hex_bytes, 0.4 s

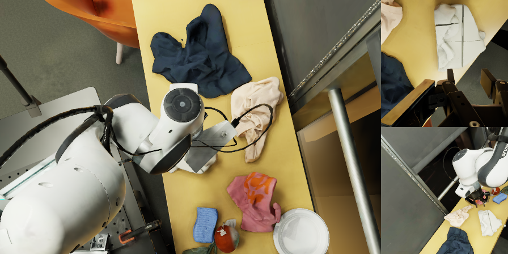R -17 1061 175, 0 100 0, -71 1 -70, 40. Camera 1316, 0 98 18, 100 0 0

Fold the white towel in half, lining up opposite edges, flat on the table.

8018057FA8008008008C0
